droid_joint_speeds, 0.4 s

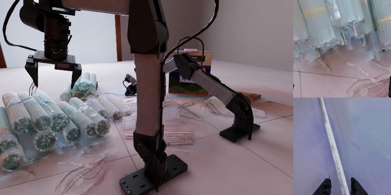R joints 12 155 127 -9 -12 -9, 670 -39 13, 71 36 -61, 45 -89 0, 22. L joints 35 90 98 -80 2 46, 271 408 241, 27 15 -95, -17 -96 -20, 93. Camera -311 456 383, 78 -52 -34, -55 -83 0

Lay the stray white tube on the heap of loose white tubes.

[0.00, 0.00, -0.01, 0.03, -0.01, 0.00, 0.96, 0.00, 0.00, 0.00, 0.00, 0.00, 0.00, 0.00]
